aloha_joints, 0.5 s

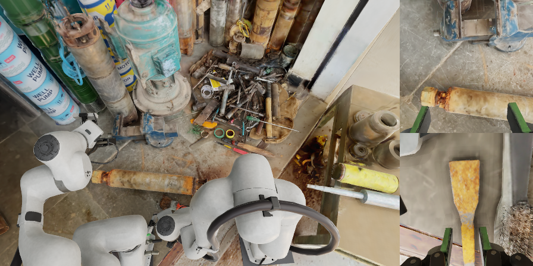R joints 65 12 21 -153 -15 164 32, 10 106 28, 0 1 -100, 94 -34 -1, 30. L joints 5 -63 7 -160 2 127 11, 351 365 403, 48 0 -87, 0 -100 -1, 85. Camera -85 -25 1213, 48 -2 -88, -8 -100 -2
[0.089, -1.091, 0.117, -2.798, 0.038, 2.212, 0.188, 1.00, 1.135, 0.211, 0.359, -2.675, -0.267, 2.870, 0.552, 0.35]

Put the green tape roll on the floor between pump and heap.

[0.089, -1.091, 0.117, -2.798, 0.038, 2.212, 0.188, 1.00, 1.027, -0.195, 0.398, -2.745, 0.143, 2.560, 0.169, 0.49]
